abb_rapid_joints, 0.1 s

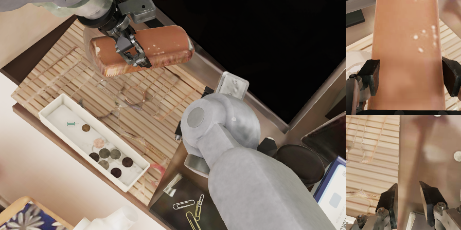R joints -142 -72 93 69 141 -32 38, 693 -23 90, 46 12 -88, 25 -97 0, 29. L joints 135 68 -72 -54 -112 26 18, 771 161 123, 50 -34 -80, -56 -83 0, 62. Camera 225 -63 820, 55 12 -83, 52 -82 23
T_ROB_R: MoveAbsJ [-141.8,-72.3,93.3,69.3,141.3,-31.9,37.9], vmax, fine, tool0;
T_ROB_R: g_MoveTo 29.4;
T_ROB_L: MoveAbsJ [135.4,67.8,-72.2,-53.8,-111.6,25.5,18.5], vmax, fine, tool0;
T_ROB_L: g_MoveTo 62.4;

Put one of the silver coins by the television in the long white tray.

T_ROB_R: MoveAbsJ [-141.5,-71.0,91.1,61.2,138.2,-38.9,30.5], vmax, fine, tool0;
T_ROB_R: g_MoveTo 30.1;
T_ROB_L: g_MoveTo 53.1;
